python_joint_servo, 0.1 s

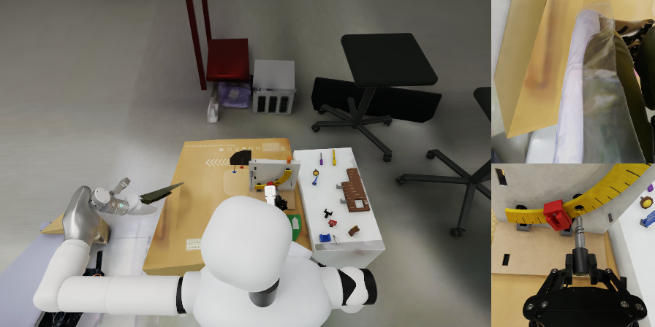R joints 4 15 -48 -106 -109 50 61, 444 -115 77, 83 -21 -51, -9 -96 26, 19. L joints -38 85 55 -82 -31 0 -66, 384 417 113, 19 -48 -86, 19 -84 51, 70. Camera -160 33 1250, 56 -1 -83, -4 -100 -1
right.servo_j([0.063, 0.257, -0.843, -1.852, -1.905, 0.879, 1.071])
right.gripper.move(0.019)
left.servo_j([-0.656, 1.478, 0.952, -1.432, -0.547, 0.007, -1.152])
left.gripper.move(0.070)

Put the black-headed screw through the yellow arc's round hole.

right.servo_j([0.075, 0.252, -0.833, -1.837, -1.889, 0.875, 1.062])
right.gripper.move(0.000)
